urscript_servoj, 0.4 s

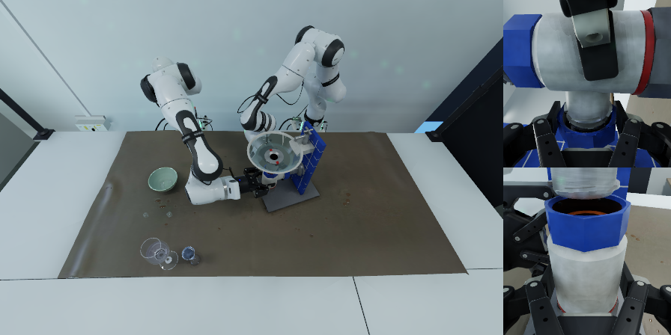R joints 6 42 18 -84 72 104 -124, 573 69 148, -35 92 -18, 94 35 1, 66. L joints -50 19 -7 -128 106 90 -59, 556 130 161, 90 42 11, 10 5 -99, 64. Camera 1044 -33 878, -59 3 -81, 2 100 2
servoj([0.0997, 0.7400, 0.3147, -1.4737, 1.2565, 1.8079, -2.1657]) # right
rq_move(62) # right
servoj([-0.8646, 0.3349, -0.1226, -2.2398, 1.8588, 1.5693, -1.0340]) # left
rq_move(69) # left

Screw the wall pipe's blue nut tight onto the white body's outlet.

servoj([0.1086, 0.7457, 0.3169, -1.4712, 1.2530, 1.8113, -2.1644]) # right
rq_move(178) # right
servoj([-0.9233, 0.4997, -0.0805, -2.1788, 1.9789, 1.3450, -1.1530]) # left
rq_move(186) # left
